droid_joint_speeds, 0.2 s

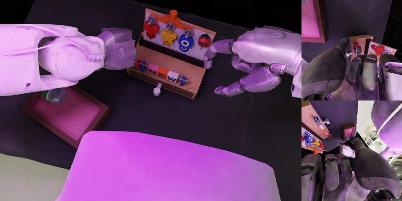R joints 140 -50 -52 112 -57 4 15, 387 -65 306, -24 44 -87, -87 -49 -1, 44, tips -52 -69 200, -49 -122 199, -26 -77 97, -6 -78 92, 12 -86 82. L joints 121 -50 -50 111 -132 5 -1, 456 177 159, 41 29 -86, 58 -82 0, 31, tips -48 76 195, -45 118 195, -27 81 95, -5 83 90, 13 89 80. Camera 174 24 794, 27 6 -96, 21 -98 0

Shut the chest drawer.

[-0.01, -0.01, 0.02, 0.00, -0.01, 0.01, -0.01, 0.52, 0.000, 0.000, 0.000, 0.000, 0.000, 0.000, 0.000, 0.000, 0.000, 0.000, 0.000, 0.000, 0.000, 0.000, 0.000, 0.00, 0.00, 0.00, 0.00, 0.00, 0.00, 0.00, 0.66, 0.000, 0.000, 0.000, 0.000, 0.000, 0.000, 0.000, 0.000, 0.000, 0.000, 0.000, 0.000, 0.000, 0.000, 0.000]
